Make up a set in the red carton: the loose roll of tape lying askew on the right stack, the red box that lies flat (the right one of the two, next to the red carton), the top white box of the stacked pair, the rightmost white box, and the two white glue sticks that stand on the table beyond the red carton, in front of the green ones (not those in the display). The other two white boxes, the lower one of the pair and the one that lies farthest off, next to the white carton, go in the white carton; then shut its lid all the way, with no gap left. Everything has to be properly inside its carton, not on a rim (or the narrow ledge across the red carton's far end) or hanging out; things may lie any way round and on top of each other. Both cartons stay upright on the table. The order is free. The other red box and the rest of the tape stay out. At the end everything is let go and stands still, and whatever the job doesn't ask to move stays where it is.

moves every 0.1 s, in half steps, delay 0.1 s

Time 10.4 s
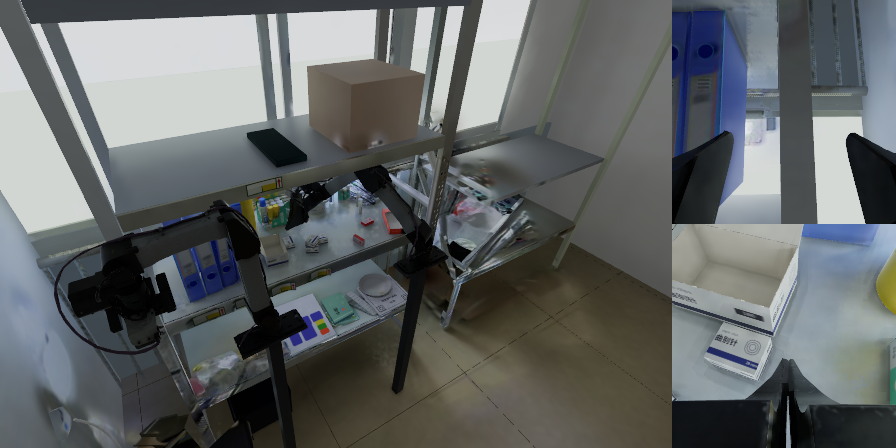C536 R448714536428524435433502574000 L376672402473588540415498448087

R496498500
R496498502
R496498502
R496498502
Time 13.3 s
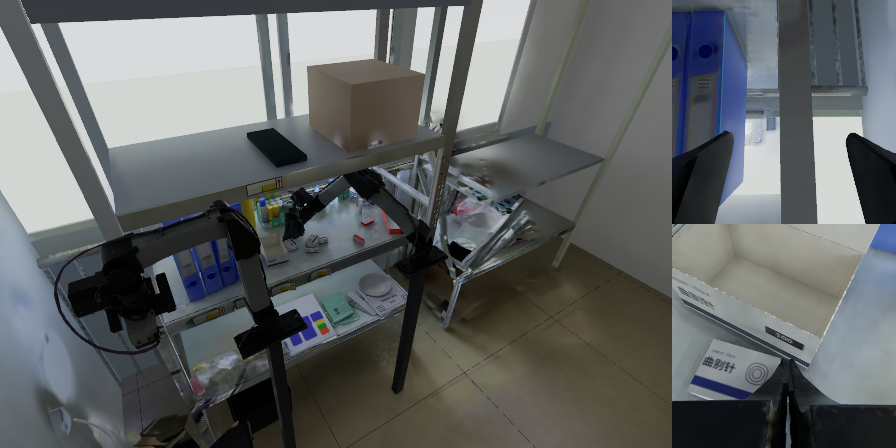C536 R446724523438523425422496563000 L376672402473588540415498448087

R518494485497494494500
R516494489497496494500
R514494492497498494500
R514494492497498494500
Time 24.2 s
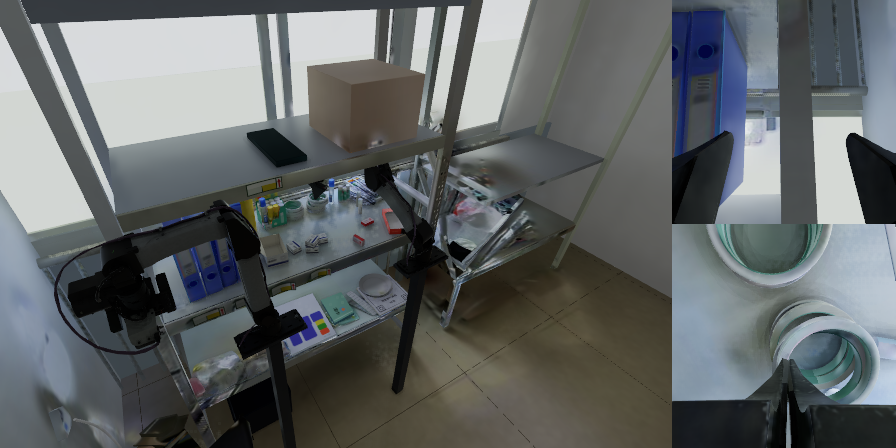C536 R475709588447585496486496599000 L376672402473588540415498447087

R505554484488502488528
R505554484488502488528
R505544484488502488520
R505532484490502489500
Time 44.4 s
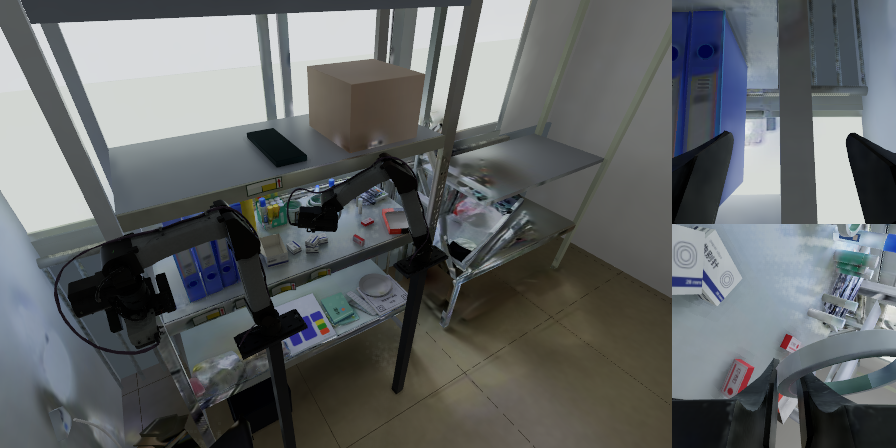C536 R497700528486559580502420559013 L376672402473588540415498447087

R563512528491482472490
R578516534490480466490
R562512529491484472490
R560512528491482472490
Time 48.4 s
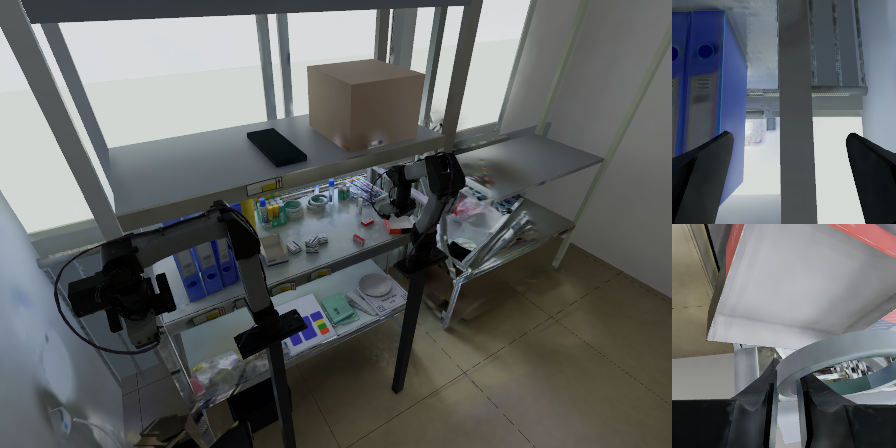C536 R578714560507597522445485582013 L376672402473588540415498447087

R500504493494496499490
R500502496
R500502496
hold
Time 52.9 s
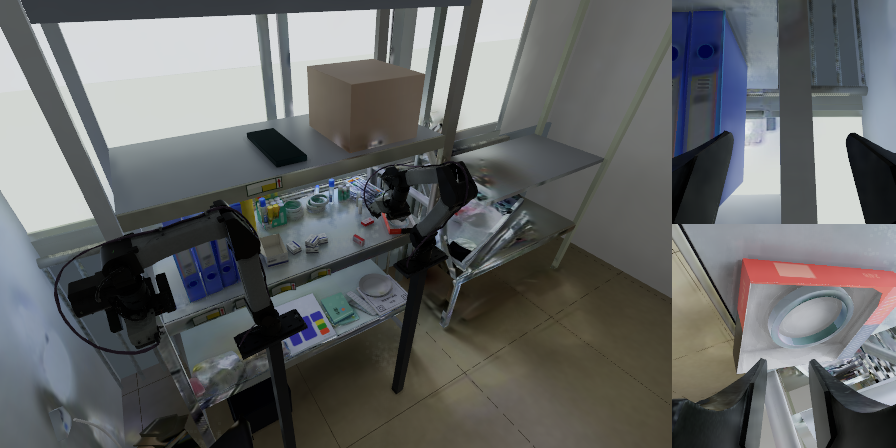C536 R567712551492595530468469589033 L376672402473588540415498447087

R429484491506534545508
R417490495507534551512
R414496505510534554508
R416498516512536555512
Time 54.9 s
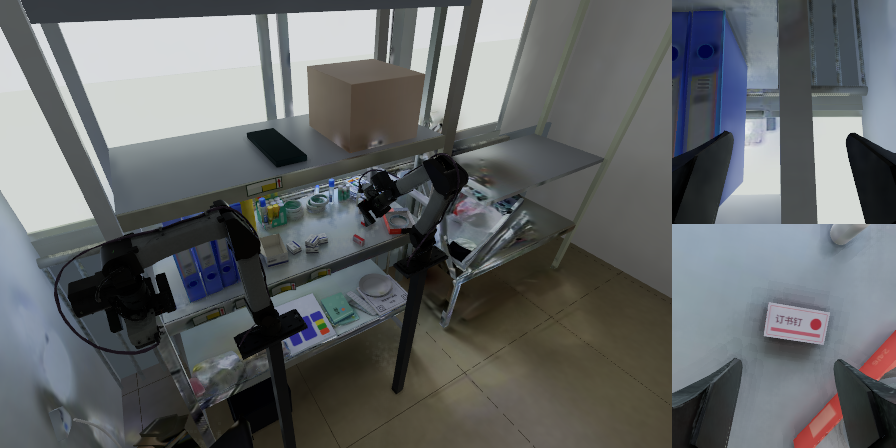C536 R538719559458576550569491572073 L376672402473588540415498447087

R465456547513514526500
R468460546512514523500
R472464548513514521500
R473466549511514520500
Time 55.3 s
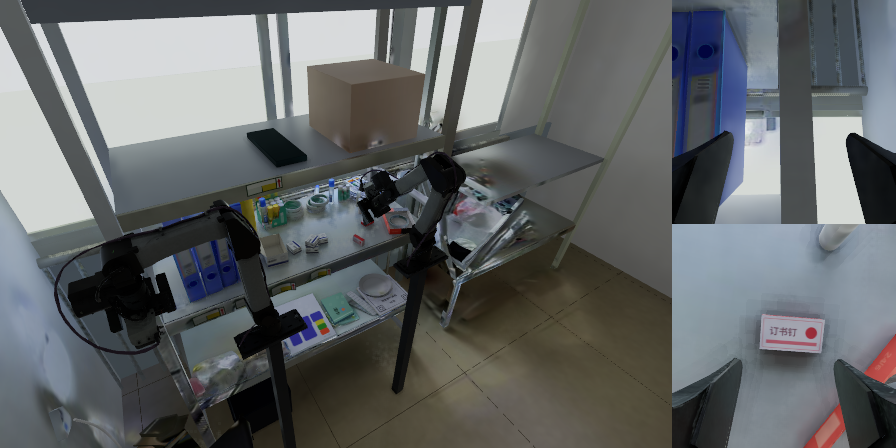C536 R538720561458575551575496567073 L376672402473588540415498447087

R474462545514512520500
R473458542515508518500
R472454539516504516500
R474456536515504514500
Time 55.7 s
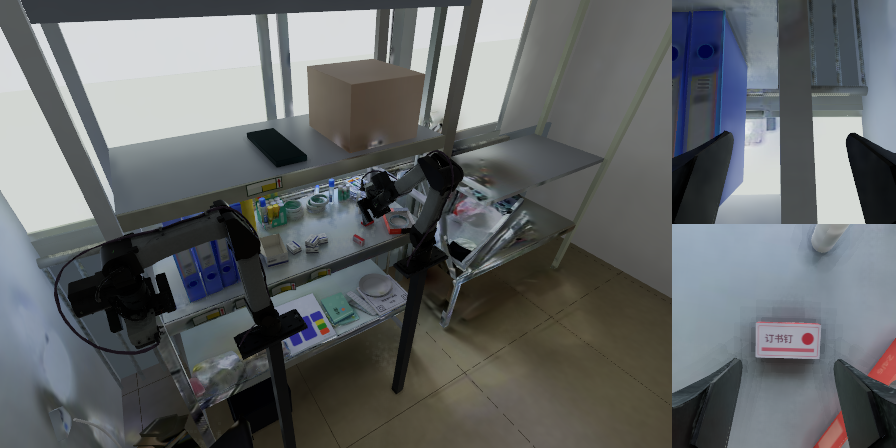C536 R538721563459575552577499563073 L376672402473588540415498447087

R475458534515504514500
R475458534515502514500
R476460532515502511500
R481466528513502510500
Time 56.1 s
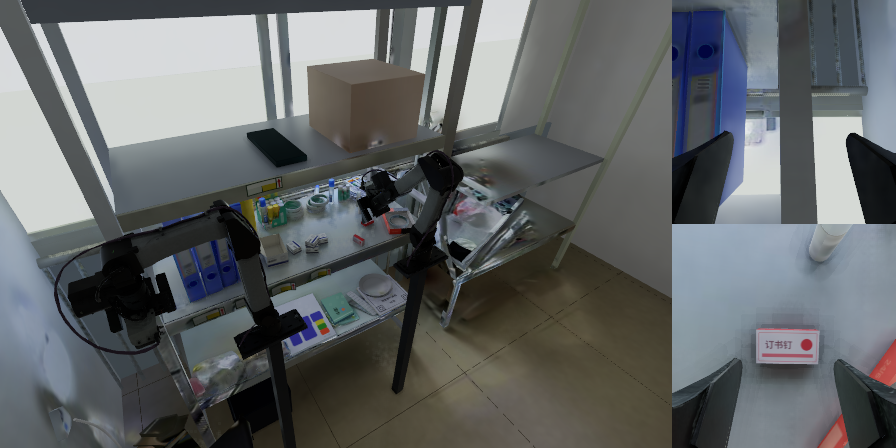C536 R536719564457572554578500562073 L376672402473588540415498447087

R487476518508500507500
R496490507
hold
hold
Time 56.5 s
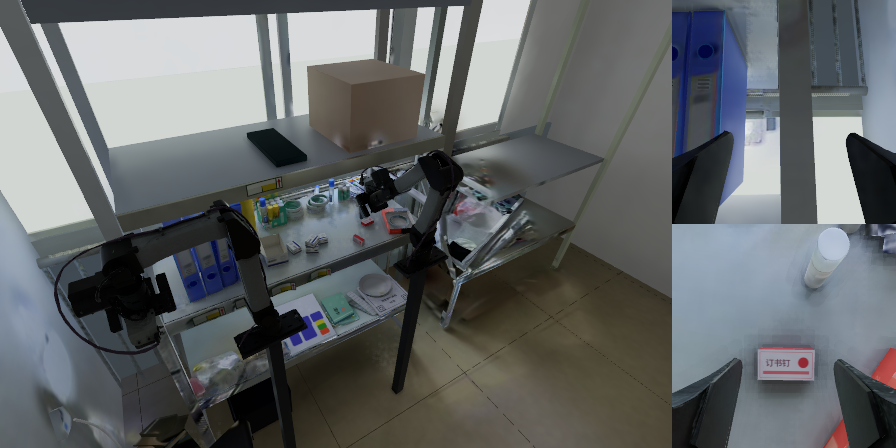C536 R534716567455568557579500562073 L376672402473588540415498447087

hold
R496512500497500498500
R493524500493502496500
R494526499491502495500
R495532497490502494500
R498532496491502492500
R498534496491500492500
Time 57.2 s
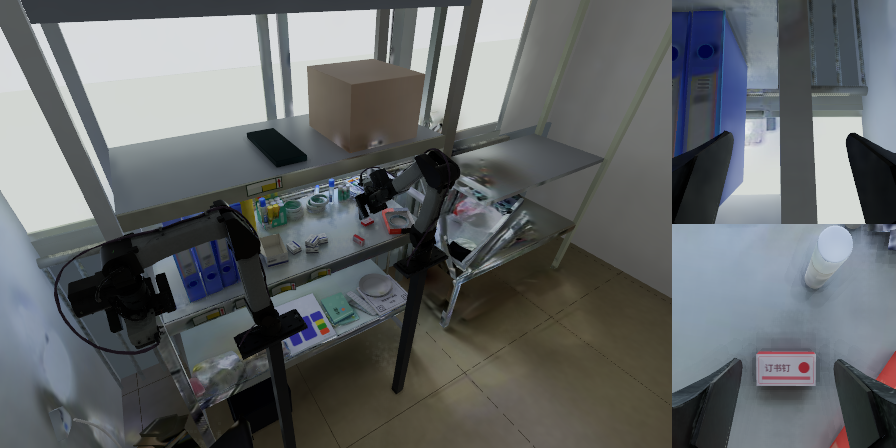C536 R534719568456571556579501561073 L376672402473588540415498447087

R499530495492500493500
R499526495492500493500
R499526495494500494500
R499528495492500493500
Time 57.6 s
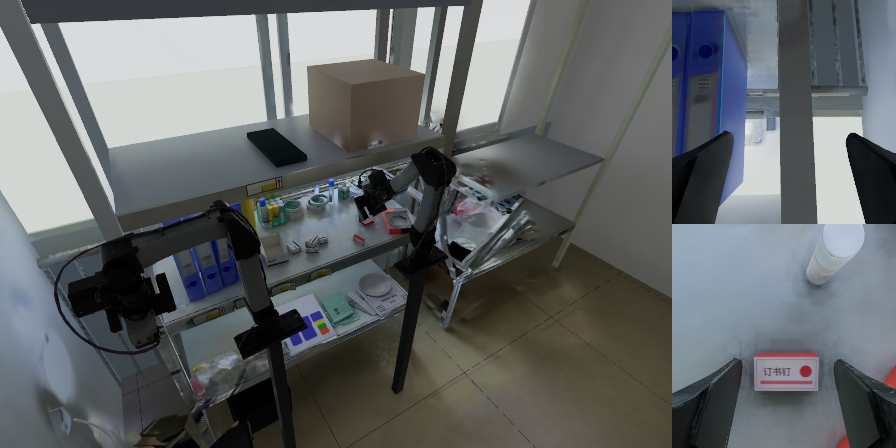C536 R534722568458573553579501561073 L376672402473588540415498447087

R500532493492500490500
R500526493493500491500
R501518491494500494500
R502516489496500495500
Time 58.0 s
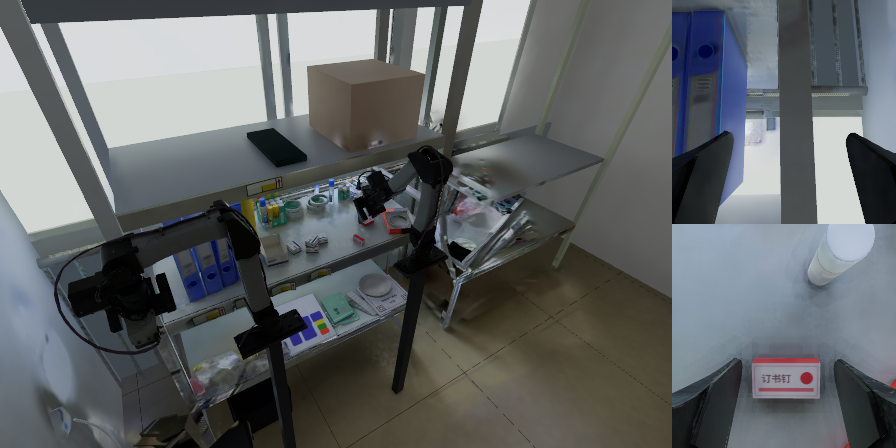C536 R533724569459575552579502561073 L376672402473588540415498447087

R502514489496500495493
R503514490497500494493
R503514490497500494486
R502514489496500495486
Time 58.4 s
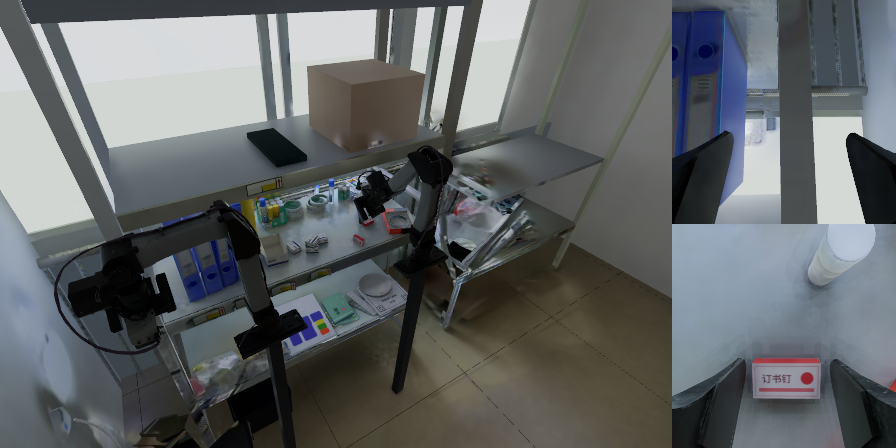C536 R533724569459575552579502561065 L376672402473588540415498447087

R504512493498500496486
R506510494498502496486
R505506496499500497486
R505506496499500497486
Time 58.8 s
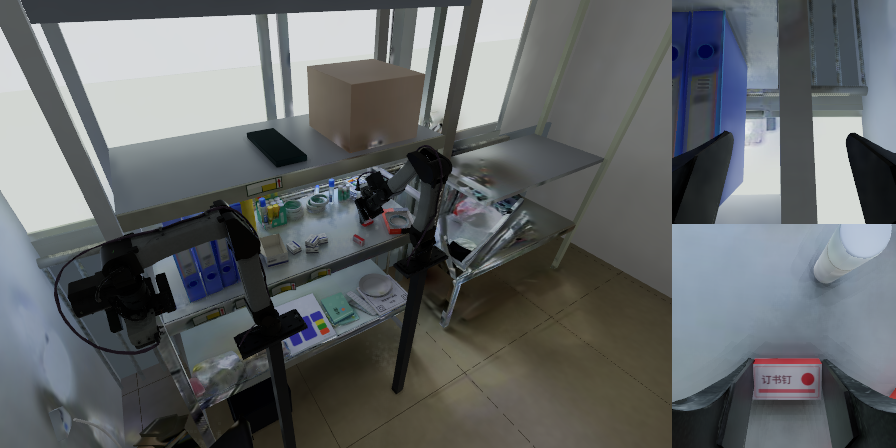C536 R533725568459576551579502561051 L376672402473588540415498447087

R505506496499500497493
R505506496499500497493
R505506496499500497493
R505506496
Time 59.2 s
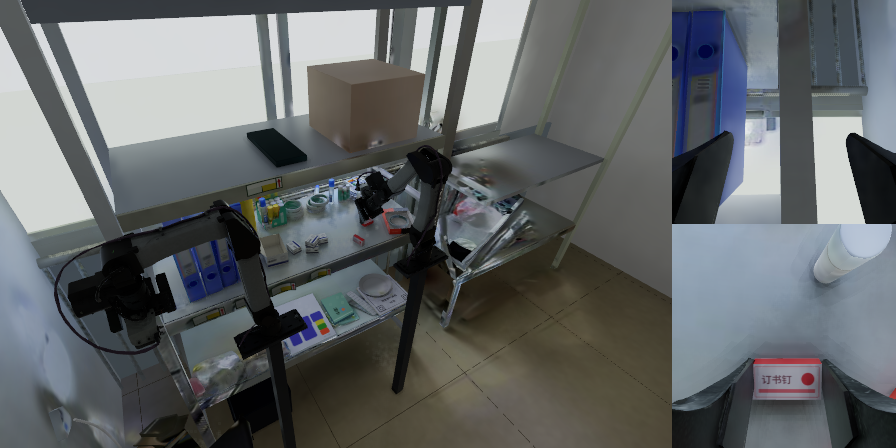C536 R533725568459576551579501561051 L376672402473588540415498447087

R505506496
R505506496
R505506496
R505506496
R505506496
R505506496
R505506496
R505506496
R505506496
R505506496
R505506496
R506484494503502502490
R509464493510502506490
R524448491511512509490
R532432493513522510490
R543424506512536512490
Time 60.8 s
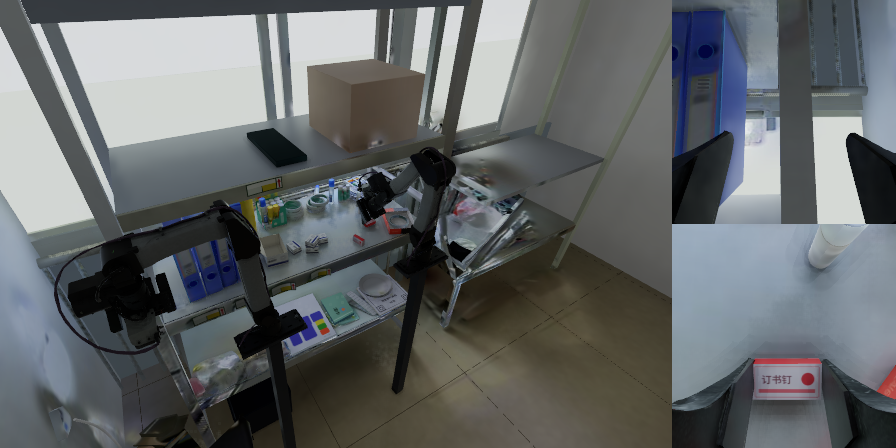C536 R536723566461575554581499559051 L376672402473588540415498447087

R553428513507546511490
R562440513503554511490
R567444516500558512490
R561446519504560514490
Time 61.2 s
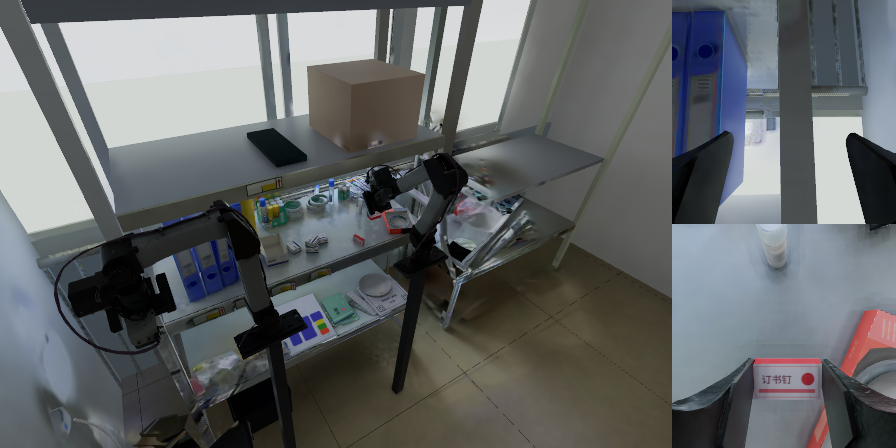C536 R542715567470571564591500542051 L376672402473588540415498447087

R554442522507560516490
R546440525509558519490
R545436526513558521490
R545436526516558524490
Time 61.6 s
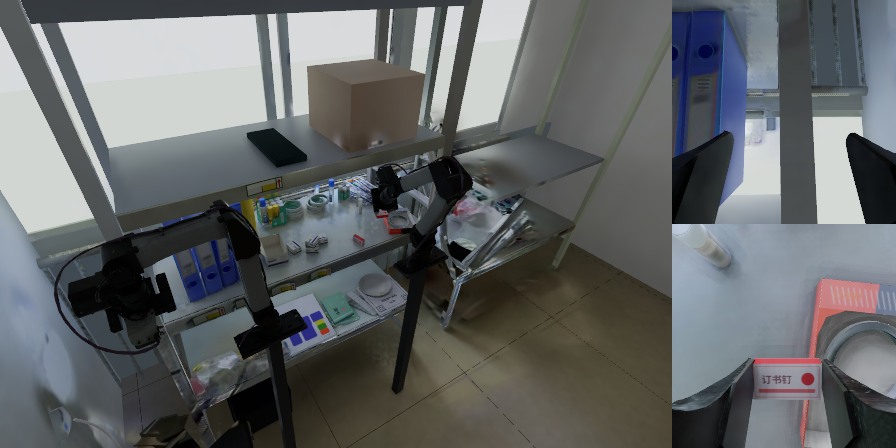C536 R551713567487571569599502517051 L376672402473588540415498447087

R543436525518558525490
R547444523518556525490
R553452517519552523490
R562466513517550519490
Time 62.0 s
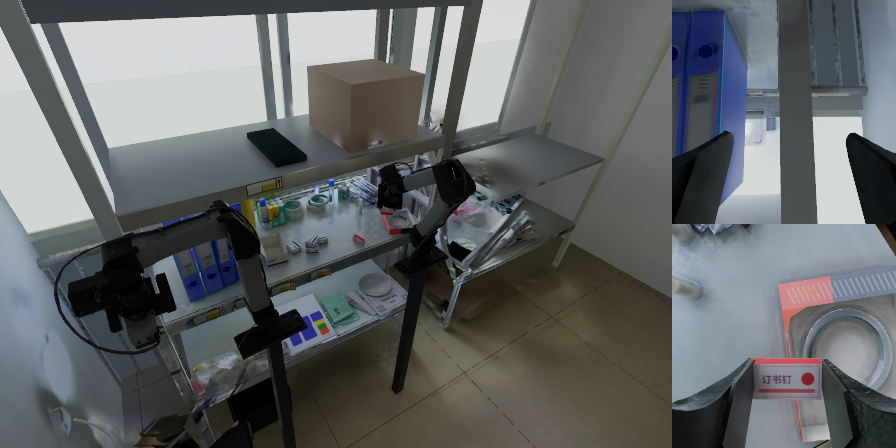C536 R557709568500568574599508492051 L376672402473588540415498447087

R569482505514546515490
R569504501504540509490
R562514501500534504490
R548518505496526502490
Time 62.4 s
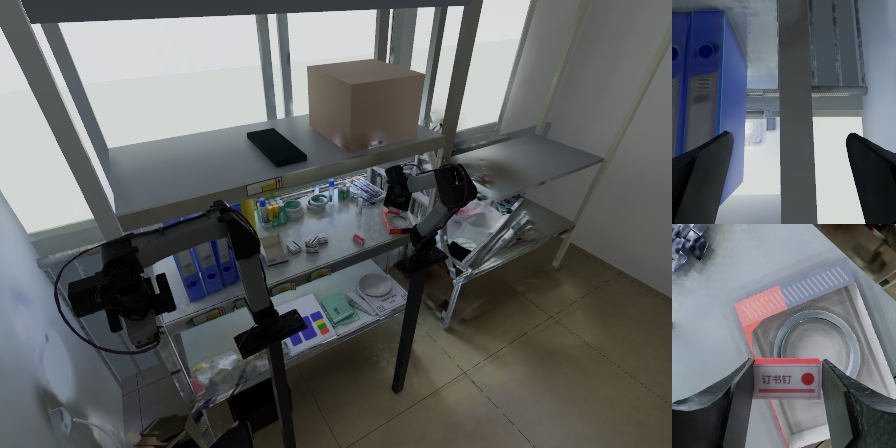C536 R567709568513566574595513472051 L376672402473588540415498447087

R539528504491520499490
R525532505488514497490
R513524510489510498490
R505508515496508500490
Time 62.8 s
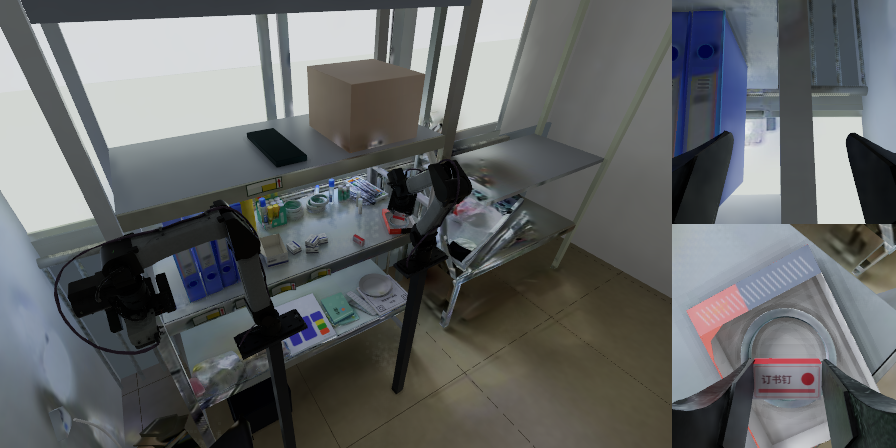C536 R573717567521572566593506464051 L376672402473588540415498447087

R504496521499508502490
R501490526502506504490
R499488530503506502490
R499484530505506503490
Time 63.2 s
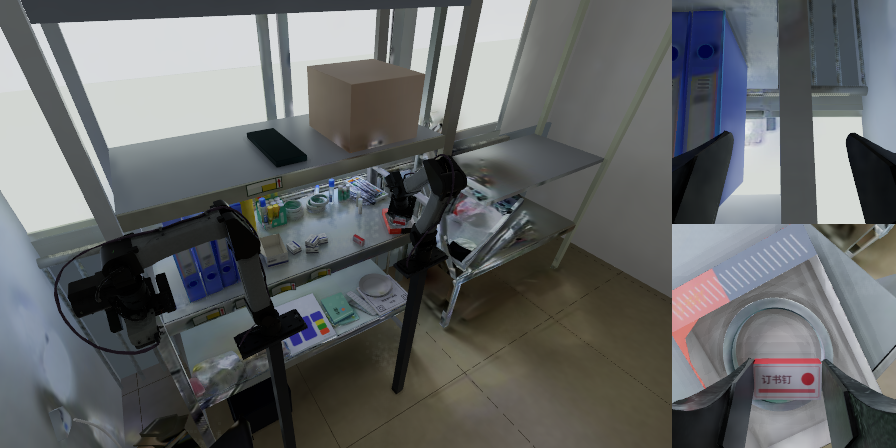C536 R573721566524576561593500463051 L376672402473588540415498447087

R499490525502506504490
R497494521500506504490
R498500520498504503490
R497500517500504504490
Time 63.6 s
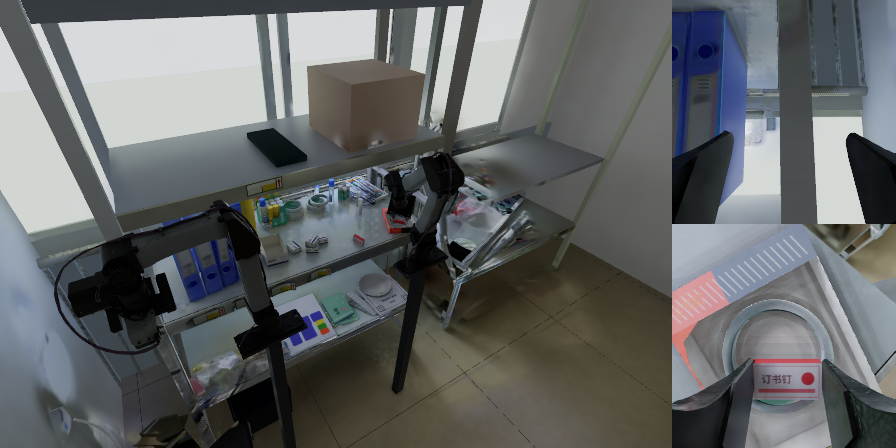C536 R573722567526576560592498462051 L376672402473588540415498447087

R496498514500504507490
R496496511500504507490
R496496511500504507490
R496496511502504508490
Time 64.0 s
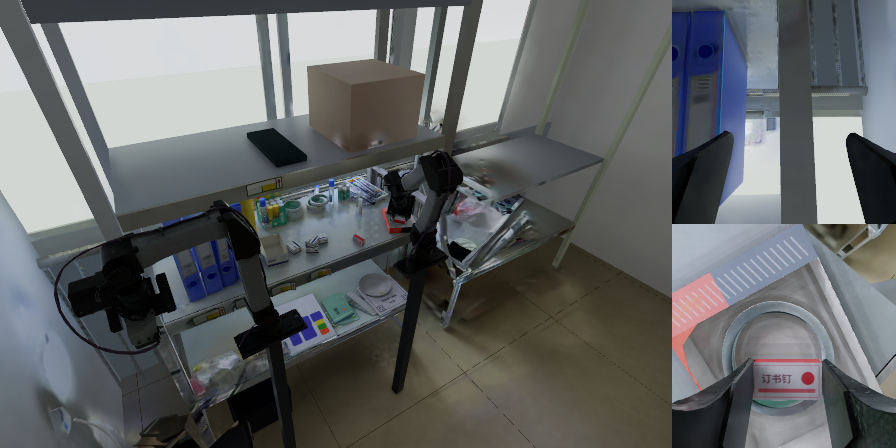C536 R574722568527576559592497462051 L376672402473588540415498447087

R496496511502504508490
R496496511502504508490
R496496511502504508490
R496496511502504508490
R496496511502504508490
R496496511502504508490
R496496511502504508490
R496496511502504508490
R496496511502504508490
R495490516502504508490
R493486519502504508490
R492482521502504508490
R493478524504502509490
R493482524504502509490
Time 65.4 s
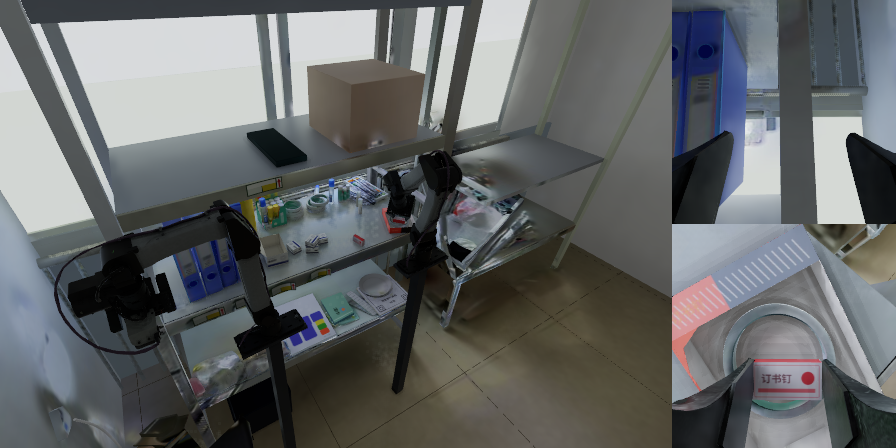C536 R573722568527576558592496461051 L376672402473588540415498447087

R493488524504502509490
R493494524502502508490
R491494523504502509490
R492492521504502509490
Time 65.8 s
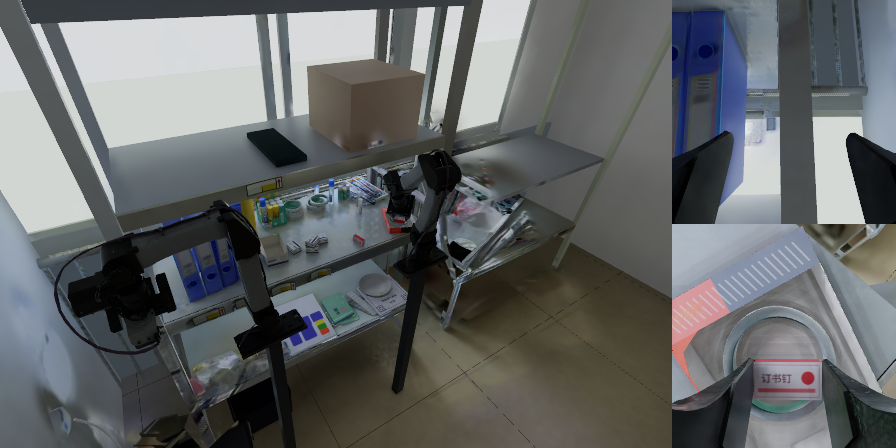C536 R574723569528577558592496461051 L376672402473588540415498447087

R493490519504502509490
R493490519504502509490
R492490518504502509490
R491484520506502510490
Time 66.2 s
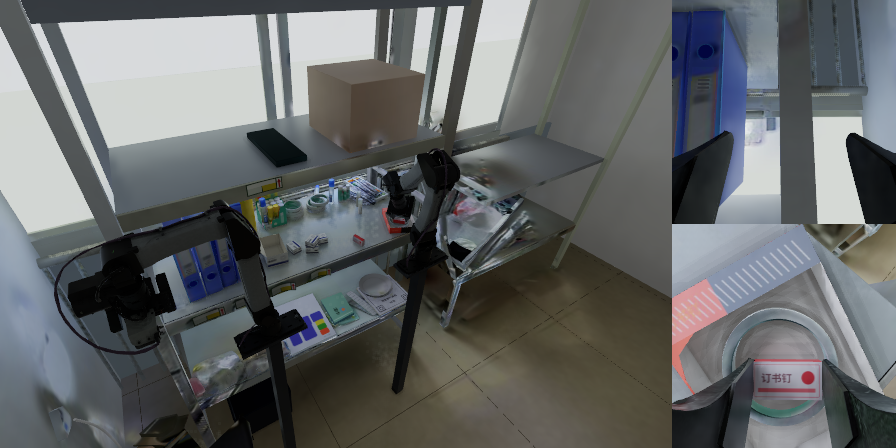C536 R574724569528577557592495461051 L376672402473588540415498447087

R490482522508500510490
R491482520507500509490
R491484516506500506490
R494488510
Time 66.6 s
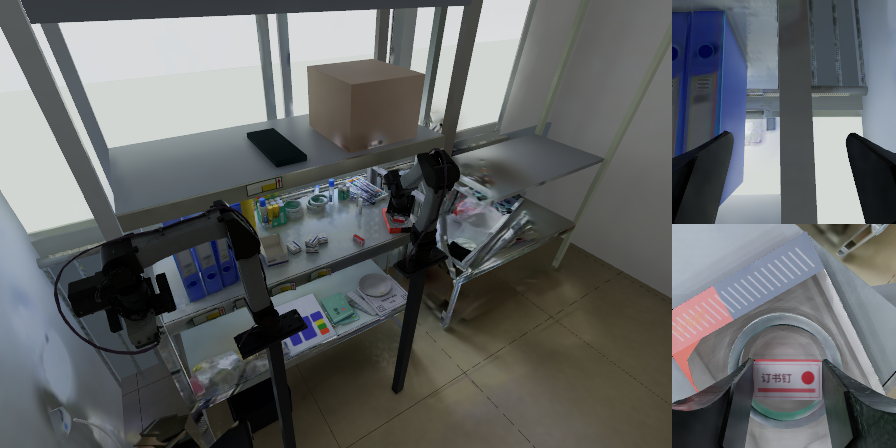C536 R573723571526578558592498460051 L376672402473588540415498447087

R498494503
hold
hold
R500498500502500501514
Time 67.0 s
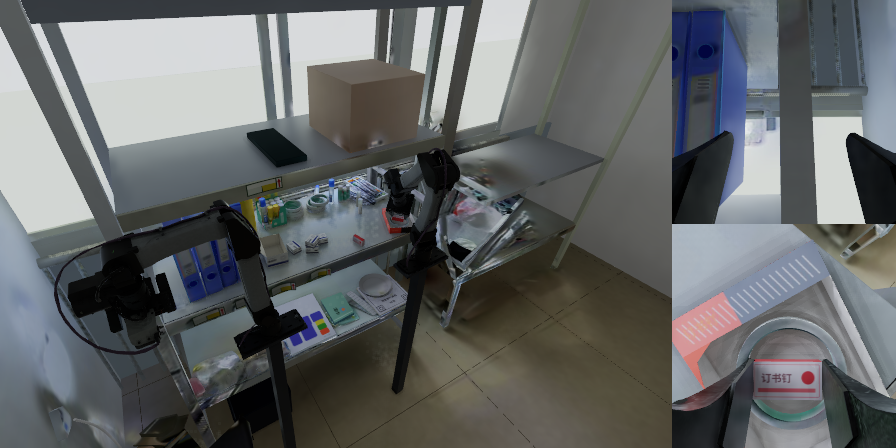C536 R573722571525577558592500460051 L376672402473588540415498447087

R500498500502500501507
hold
hold
R502502497
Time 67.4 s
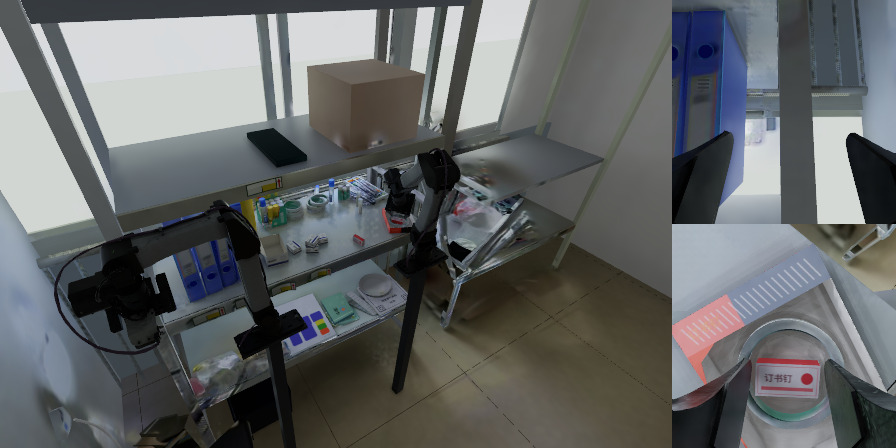C536 R572722572525577559592501460058 L376672402473588540415498447087

R502504497
R502504497
R503484490504498500500
R504464486509496501500
R479440488516484500500
R455434485515472495500
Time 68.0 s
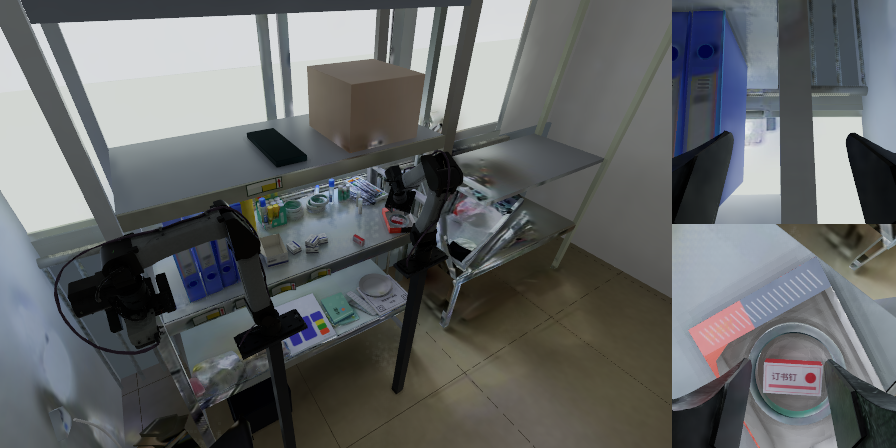C536 R572716574522572565592507461058 L376672402473588540415498447087

R431448476509460489500
R416454474505452484500
R415460478505454487500
R419462485509458489500
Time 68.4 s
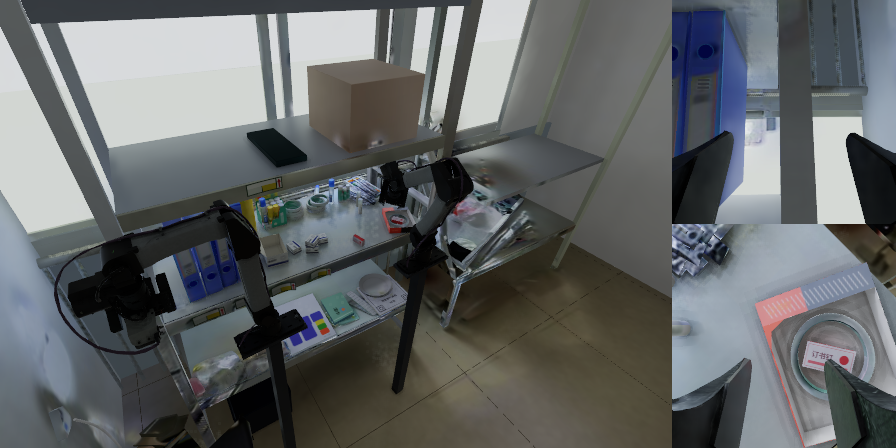C536 R560706571508566575597511480058 L376672402473588540415498447087

R433472488508466491500
R429478486509464493500
R419478487511462497500
R420476490512464500500
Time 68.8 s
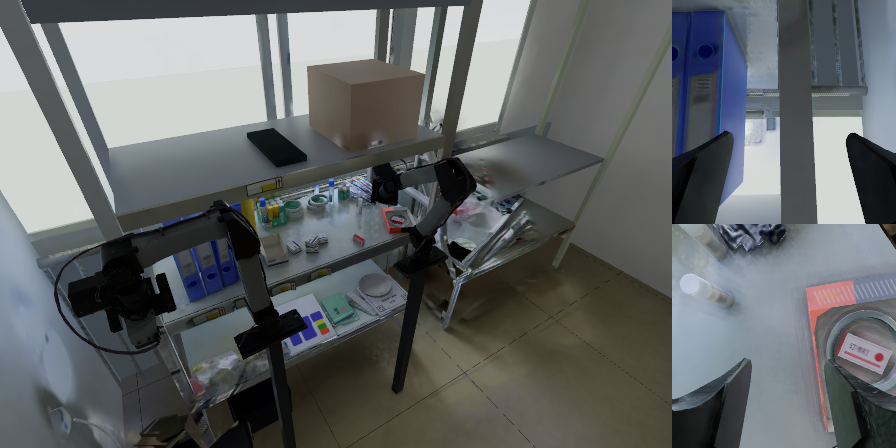C536 R549704568496564577600509498058 L376672402473588540415498447087

R412478488512462503506
R408482483511460504506
R409486481510462503500
R407494476509460501500
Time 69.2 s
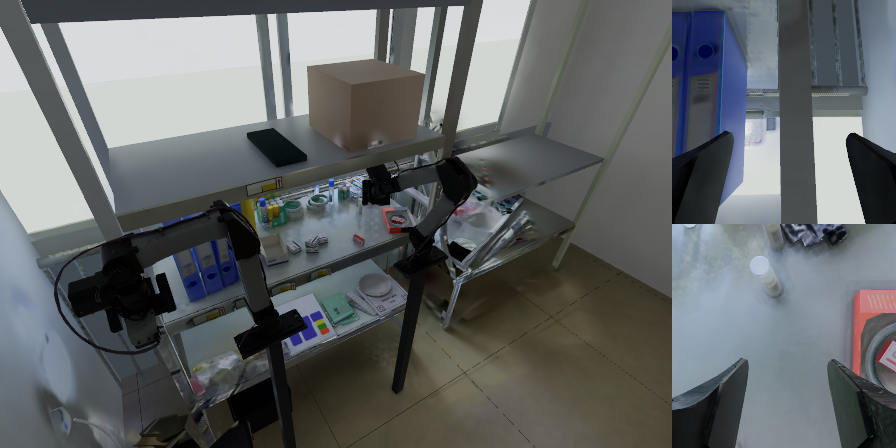C536 R537701565480560577598512516063 L376672402473588540415498447087

R408500471507460500500
R411498471509460501500
R408496467508460502500
R406496463508460502500
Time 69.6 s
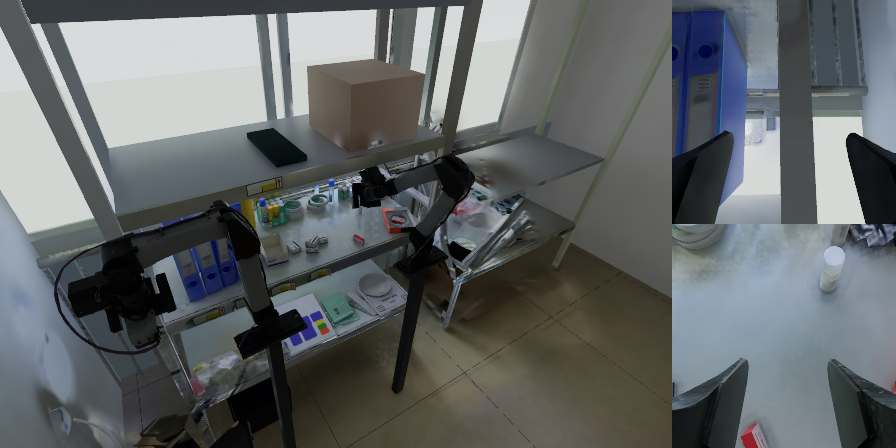C536 R525701560466558574593513533063 L376672402473588540415498447087

R408498460509460501500
R407494457511460502507
R405488456511460504507
R405486456511460504500
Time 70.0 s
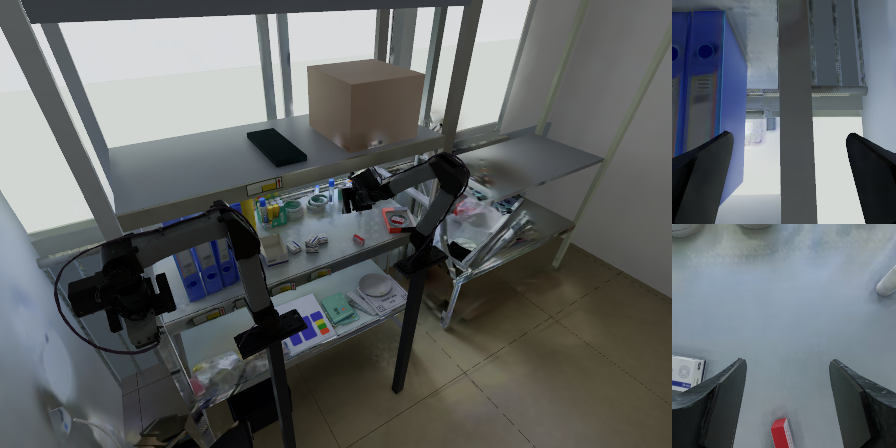C536 R513703553453557567586513549068 L376672402473588540415498447087

R405484453511460504500
R403484448511460504500
R405484444511460504500
R407486441511460504500
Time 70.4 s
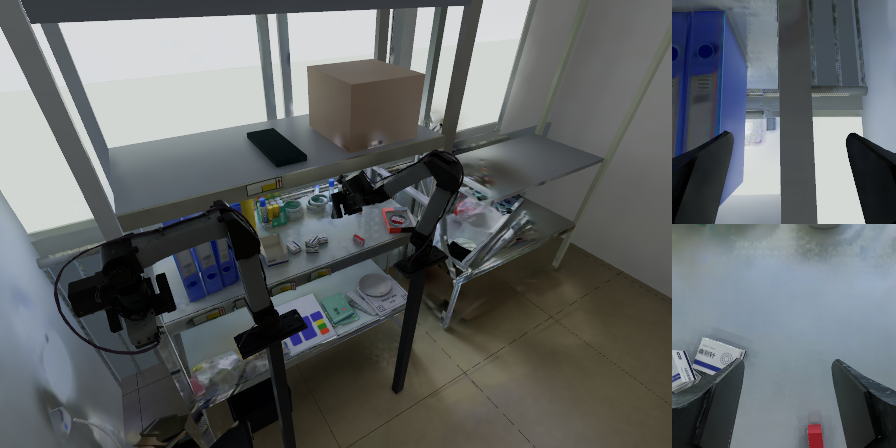C536 R502702545441554560576513564069 L376672402473588540415498447087

R411486438514460504500
R410486436514460504500
R412494432512462503500
R417498435512464503500
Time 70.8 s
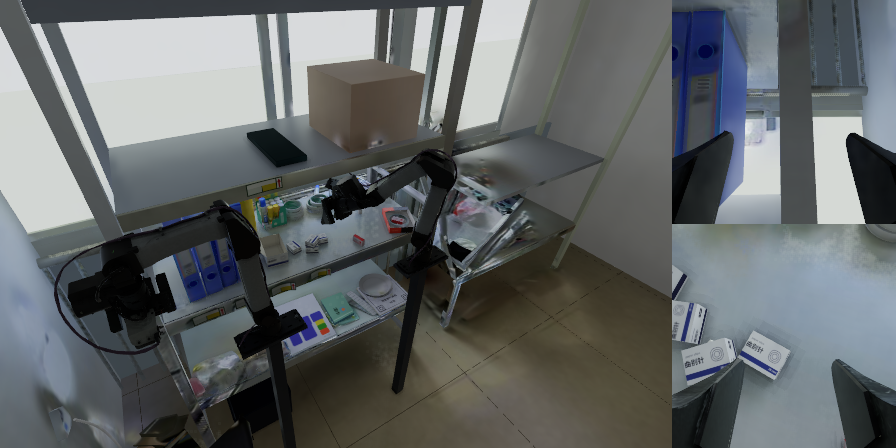C536 R490702536431552550563511577069 L376672402473588540415498447087

R428504441511468502500
R439504450511472502500
R451498464511478502500
R455498469510482503500
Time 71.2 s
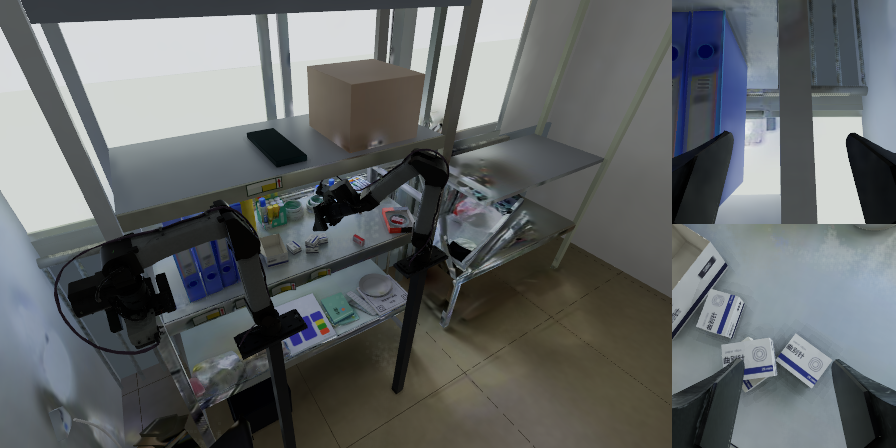C536 R483703528425551542553509584069 L376672402473588540415498447087

R459500471509482501500
R460506470509482501500
R463506472507484500500
R465506473507484500500
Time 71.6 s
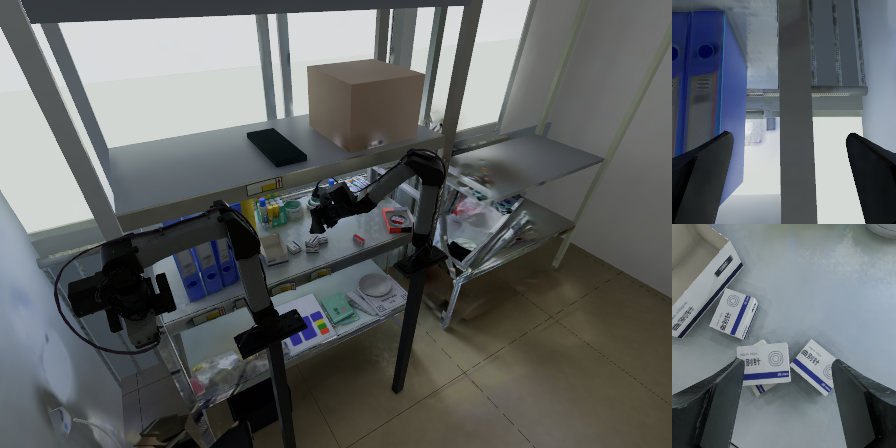C536 R479704525423551539549507587069 L376672402473588540415498447087

R467504474506486501500
R467504474508486502500
R467506474508486502500
R471504478506488501500
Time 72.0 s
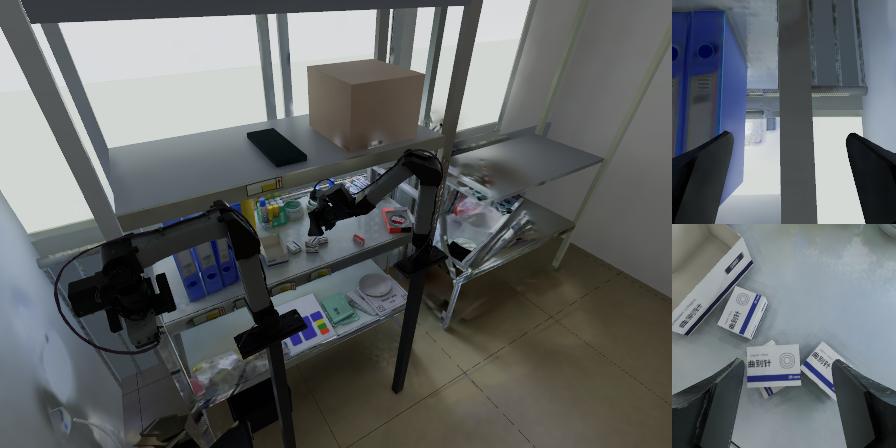C536 R478705523422551537546506589069 L376672402473588540415498447087

R475500483506490501500
R478496487506490501500
R478498487506490501500
R478498487506490501500
